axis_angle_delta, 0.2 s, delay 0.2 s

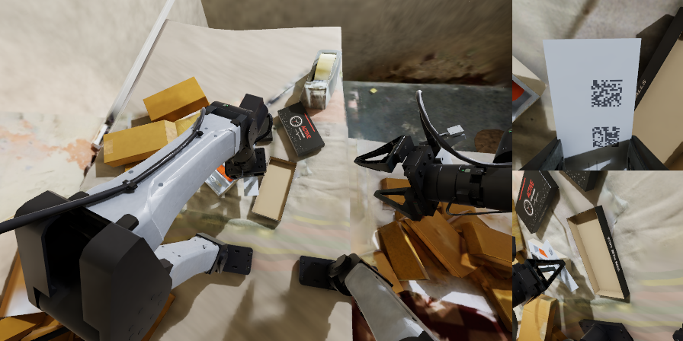R 206 -171 210, 29 57 -77, -45 -63 -64, 98. L 236 98 76, 0 -3 -100, 19 -98 3, 41. Camera 64 19 565, 35 12 -93, 13 -99 -8

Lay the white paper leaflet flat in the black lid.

right position: 0.2 0.3 0.2; rotation: 0.89 -0.46 0.05 1.8; gripper: 9.8
left position: -1.3 -6.3 -0.2; rotation: -0.01 0.00 -1.00 19.1; gripper: 3.9
